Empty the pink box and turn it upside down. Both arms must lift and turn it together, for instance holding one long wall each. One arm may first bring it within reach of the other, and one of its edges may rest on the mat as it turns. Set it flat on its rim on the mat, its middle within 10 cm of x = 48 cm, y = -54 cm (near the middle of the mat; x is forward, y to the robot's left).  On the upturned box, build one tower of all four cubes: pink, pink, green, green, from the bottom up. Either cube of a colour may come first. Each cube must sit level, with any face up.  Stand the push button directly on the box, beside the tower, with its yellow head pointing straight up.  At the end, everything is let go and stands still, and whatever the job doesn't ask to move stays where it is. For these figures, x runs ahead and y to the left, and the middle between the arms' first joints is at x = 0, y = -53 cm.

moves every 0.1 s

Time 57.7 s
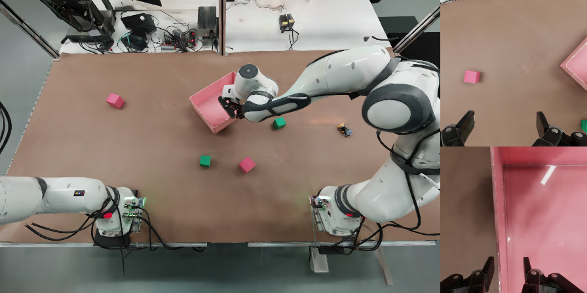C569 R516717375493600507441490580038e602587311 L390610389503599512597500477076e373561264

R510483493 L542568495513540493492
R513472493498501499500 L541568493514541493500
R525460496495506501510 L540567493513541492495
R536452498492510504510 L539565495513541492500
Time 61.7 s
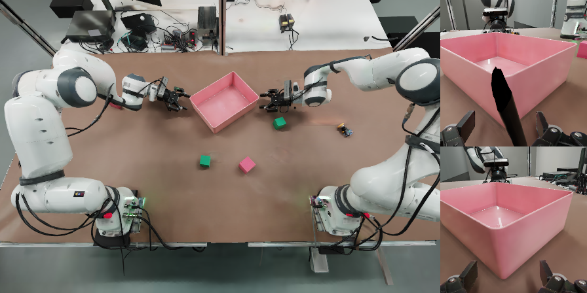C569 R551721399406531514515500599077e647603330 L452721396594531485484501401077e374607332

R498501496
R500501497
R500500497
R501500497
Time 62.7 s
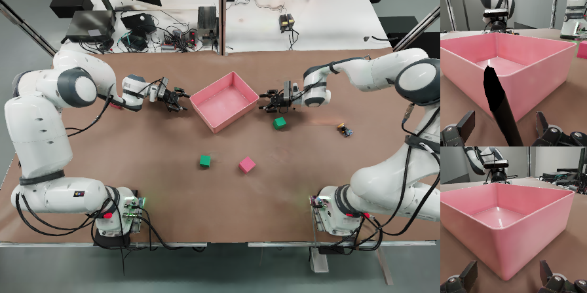C569 R550722399406531514515502599077e647603330 L452722396594530485484501401077e374608332

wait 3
R497500500 L505499499
R492500499 L511499499
R481499499 L522499497500499501500
R471500498500499500500 L530501497
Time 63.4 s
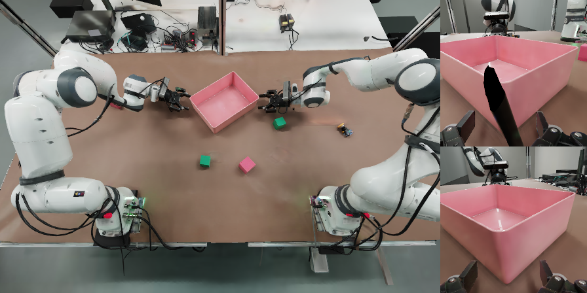C569 R548721398406529514515502599077e646604331 L455721396595529485484501401077e374608332

R466499496500498500500 L535502496
R467500498 L535503495500500502500
R474502502501499499500 L528503497
R478502504501499499500 L523503498
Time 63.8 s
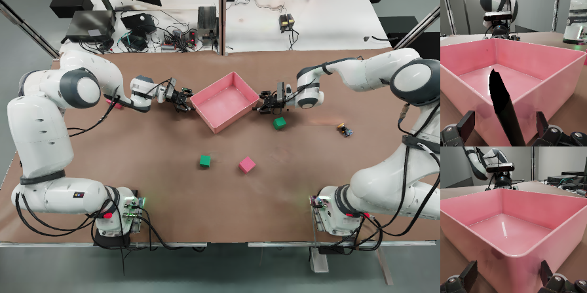C569 R540720395405528512513502599077e643604331 L464720394595528485484501401078e377607331

R480501504 L520502499499500501500
R475500501500498501500 L526501498
R472500500 L529501498
R467499498500497501460 L535500498499501500460
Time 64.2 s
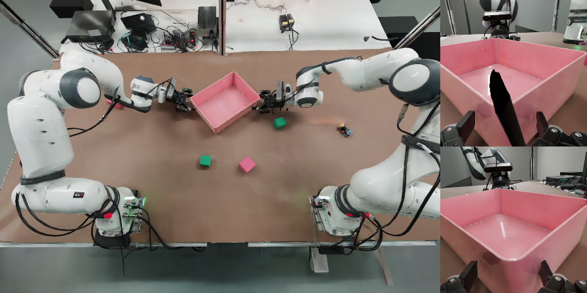C569 R540720397405528513514502599077e643604332 L465720394595528485485501401078e377607331

R464498496500497501460 L537499498499501500460
R459497492500496502460 L542498497499501500460
R454494486500494502463e485509506 L548496495499502499460e515507502
R449493484500494502470 L553496493500503499461
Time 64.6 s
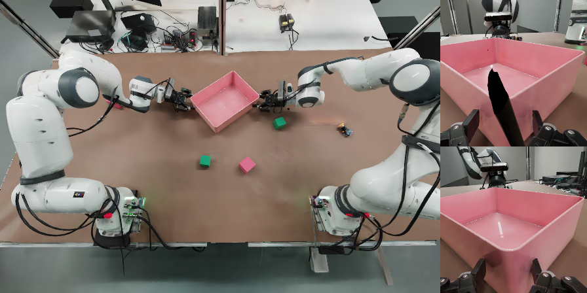C569 R542720399405529515516501599059e644605332 L462720395595528487486501401068e376607331

R449493484499494502471 L553496493500503499461
R450493484499494502471 L551496493500503499461
R451493484499494502490 L550496493500503499490
R452493484499494502490 L549496493500503499490
R452493484499494502490 L549496493500503499490
R452493484499494502490 L549496493500503499490
R452493484499494502490 L549496493500503499490
R452493484499494502490 L549496493500503499490
R452493484499494502490 L549496493500503499490
R452493484499494502490 L549496493500503499490
R452493484499494502490 L549496493500503499490
R452493484499494502490 L549496493500503499490
R452486484497494503490 L549489494497503499490
R453479484495494503490 L548482494495503498490
R453465485489493505490 L547466494489503497490
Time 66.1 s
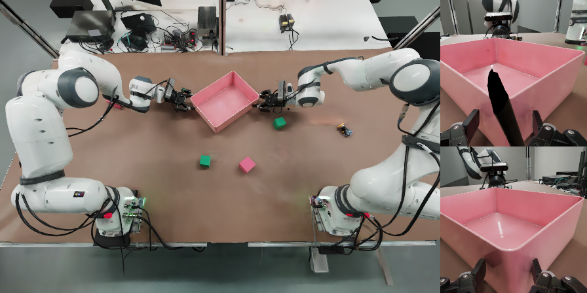C569 R542720399405529515516502599058e644604331 L462720395595528487486500401068e376607331

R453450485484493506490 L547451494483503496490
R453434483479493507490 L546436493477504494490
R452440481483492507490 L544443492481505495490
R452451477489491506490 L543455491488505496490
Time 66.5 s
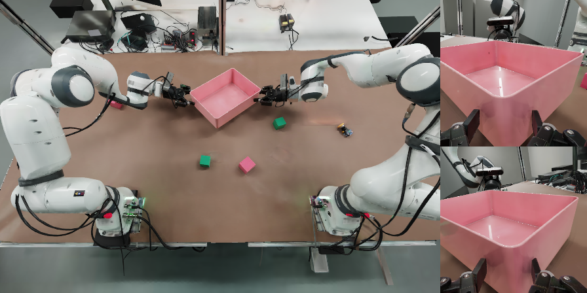C569 R544712403405529514519516597053e644600329 L462711397596523486489486402063e375605330

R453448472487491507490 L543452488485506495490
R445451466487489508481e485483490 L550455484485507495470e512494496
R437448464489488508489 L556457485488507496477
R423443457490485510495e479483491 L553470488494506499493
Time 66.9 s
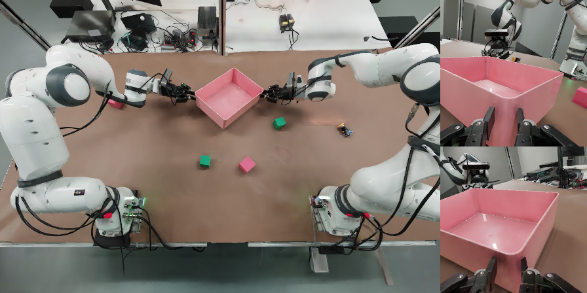C569 R552713407406530518525521594030e646599328 L462704396597517483487478403030e373603330

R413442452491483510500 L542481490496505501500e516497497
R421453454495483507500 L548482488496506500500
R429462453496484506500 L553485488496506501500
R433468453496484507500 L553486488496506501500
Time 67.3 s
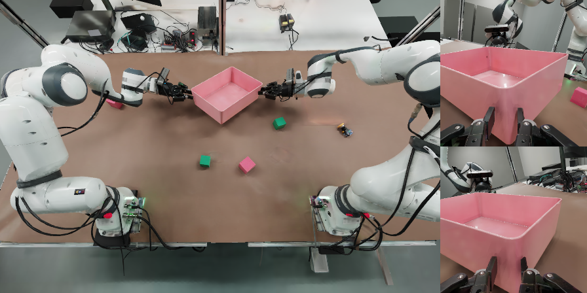C569 R549707406406529517524524594030e645597327 L459703396597517483487478403030e371602329

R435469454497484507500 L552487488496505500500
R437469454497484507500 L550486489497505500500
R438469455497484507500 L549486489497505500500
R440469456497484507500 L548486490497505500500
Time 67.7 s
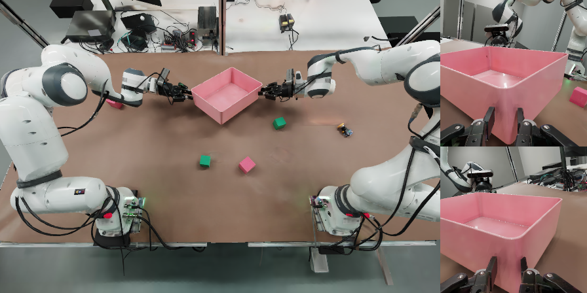C569 R549708406406529516524525594030e646597326 L459703395597517483487477404030e371602329

R441468456497485507500 L547485490497505500500
R442468457497485507500 L545485490497505500500
R500500500500500500500 L500500500500500500500
hold
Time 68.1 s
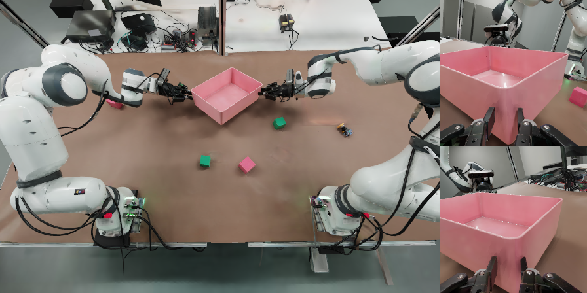C569 R550708405406529516524525594029e646597326 L459703395597517483487477404030e371602329

R500500500 L500500500
R498498500
R496496500 L503498500
R495495501 L504497501
